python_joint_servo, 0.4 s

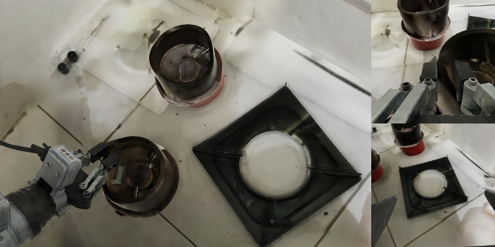R joints -126 54 45 123 20 -8 -21, 246 -244 255, 65 41 -64, 54 -84 0, 101. L joints 98 -68 -14 -103 -4 4 5, 319 98 147, 75 -40 -53, -47 -88 0, 15. Camera 182 -157 861, 25 21 -94, 22 -96 -16
right.servo_j([-2.197, 0.938, 0.783, 2.147, 0.342, -0.145, -0.358])
right.gripper.move(0.101)
left.servo_j([1.714, -1.192, -0.248, -1.789, -0.077, 0.067, 0.095])
left.gripper.move(0.015)

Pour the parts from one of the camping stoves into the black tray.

left.servo_j([1.694, -1.140, -0.197, -1.815, 0.085, 0.030, 0.073])
left.gripper.move(0.000)
